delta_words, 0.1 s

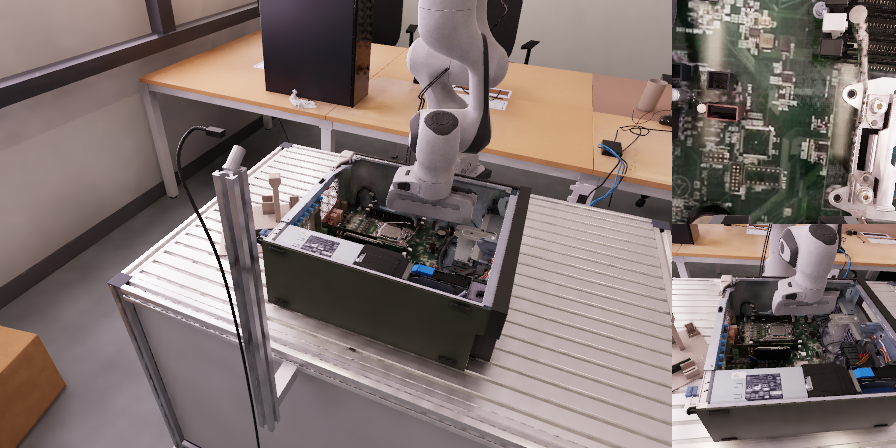R 221 644 888, 3 99 11, -94 -1 34, 28. Camera 702, 0 59 81, 100 0 0

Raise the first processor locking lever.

R left 1 up 1 away 1 tipaway 0 open 1
